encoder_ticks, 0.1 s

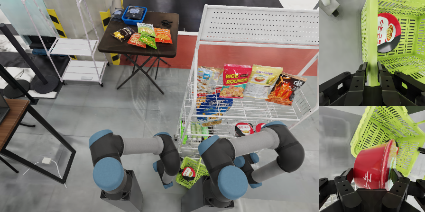R joints -249 11 87 -160 -81 105, 288 -509 328, -2 48 -88, -8 88 48, 69. L joints -244 40 53 -198 -106 -43, 256 -134 188, -15 -35 -93, -36 -85 38, 17. Camera -165 48 1849, 56 2 -83, 6 -100 2
-779,2168,3034,228,1124,3238,69,-732,2508,2651,-209,839,1553,17

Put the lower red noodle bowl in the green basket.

-733,2308,2954,190,1034,3089,29,-732,2508,2651,-209,839,1553,0
